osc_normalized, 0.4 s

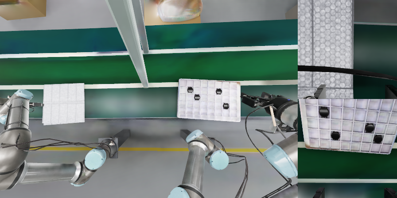R 375 -442 428, 49 1 -87, -1 100 1, 88. L 355 966 45, 0 0 -100, -4 100 0, 87. Camera 306 2 985, 9 5 -99, -1 -100 -5

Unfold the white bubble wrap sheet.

[0.000, 0.000, 0.000, 0.000, 0.000, 0.000, -1.00, 0.027, -0.009, -0.011, 0.000, 0.000, 0.000, 0.19]
